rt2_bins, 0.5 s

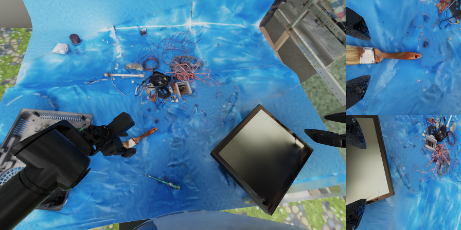R 270 -451 291, 53 19 -83, 39 -92 4, 92. L 311 153 37, 19 -37 -91, -88 -47 1, 67. Camera 148 42 679, 40 -12 -91, -9 -99 9

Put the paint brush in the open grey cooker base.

0 128 128 128 128 128 128 0 129 126 124 128 128 128 71
